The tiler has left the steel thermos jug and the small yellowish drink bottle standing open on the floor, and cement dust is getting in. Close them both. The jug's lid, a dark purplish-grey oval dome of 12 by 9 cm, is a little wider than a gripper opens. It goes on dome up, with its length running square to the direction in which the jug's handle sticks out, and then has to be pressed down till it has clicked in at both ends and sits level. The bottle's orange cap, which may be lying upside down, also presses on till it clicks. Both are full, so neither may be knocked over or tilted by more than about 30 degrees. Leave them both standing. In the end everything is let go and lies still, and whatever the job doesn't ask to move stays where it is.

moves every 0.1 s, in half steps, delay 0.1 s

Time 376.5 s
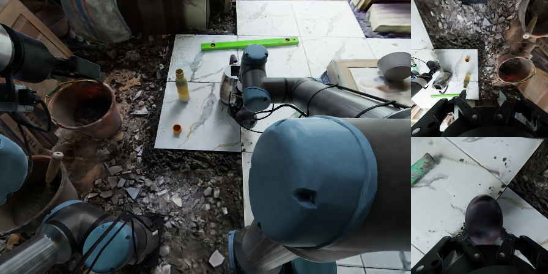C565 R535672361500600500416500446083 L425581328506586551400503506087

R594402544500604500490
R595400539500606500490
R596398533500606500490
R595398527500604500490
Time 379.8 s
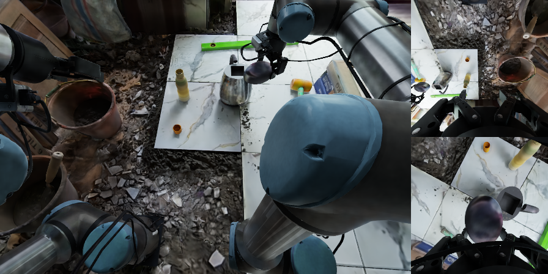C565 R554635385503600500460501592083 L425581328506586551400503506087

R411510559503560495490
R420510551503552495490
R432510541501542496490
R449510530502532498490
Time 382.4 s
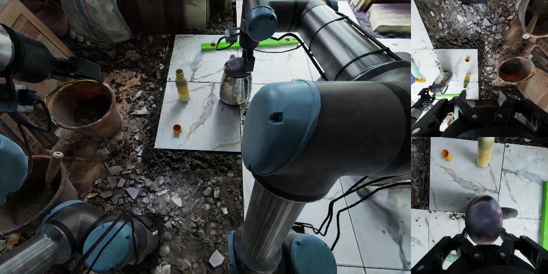C565 R538642396507600500496500600083 L425581328506586551400503506087

R500522498
R500518498
R500512498
R500510498
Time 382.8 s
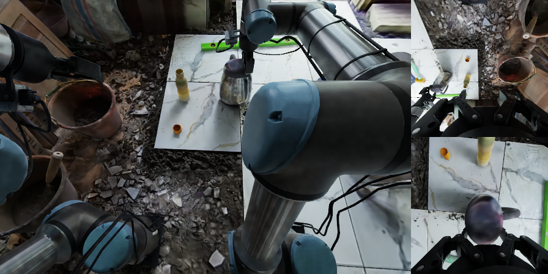C565 R539644396507600500496500600083 L425581328506586551400503506087

R498510498
R497510496
R497508496498500502514
R497506496498500502505
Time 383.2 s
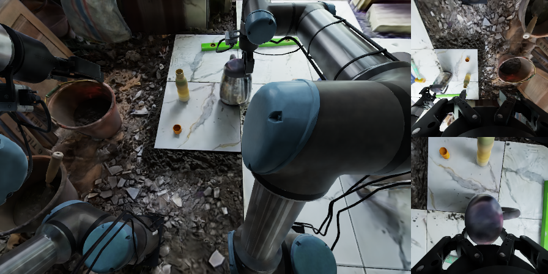C565 R539644396507600501496500600083 L425581328506586551400503506087

R499504496498500502505
R501500496498500502505
R504488497498500500505
R506472499
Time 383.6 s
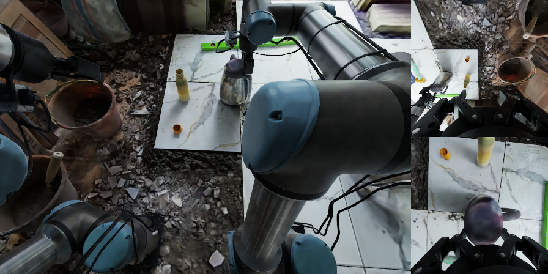C565 R538645396506600500496500600088 L425581328506586551400503506087

R508460501
R508452501
R508448501
R506458501
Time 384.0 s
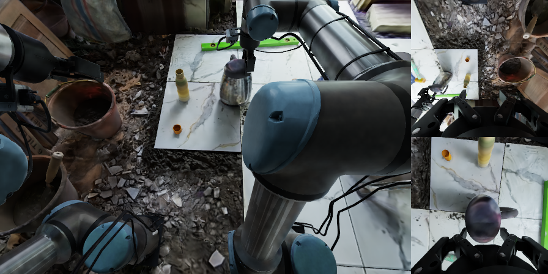C565 R539641396506600499496501600088 L425581328506586551400503506087

R500458498501500504500
R493458497
R487454496501500508500
R485452497502500510500
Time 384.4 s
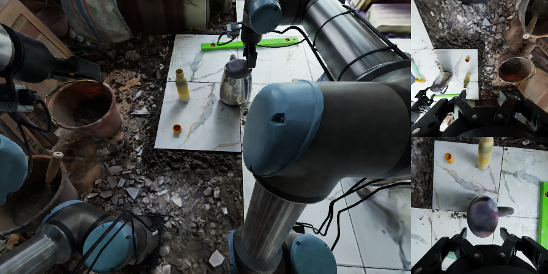C565 R539637396505600499496501600088 L425581328506586551400503506087

R483450497500500510500
R485456497500500510500
R489466498501500508500
R494476499
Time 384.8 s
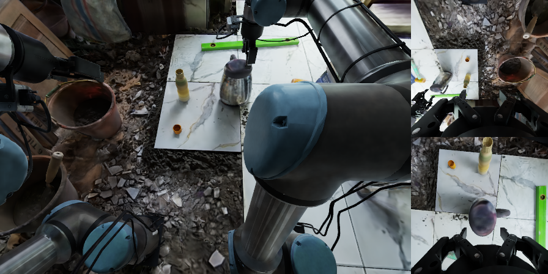C565 R537632396502600499496501600088 L425581328506586551400503506087

R498484498
R500490500
R500492500
R502494500
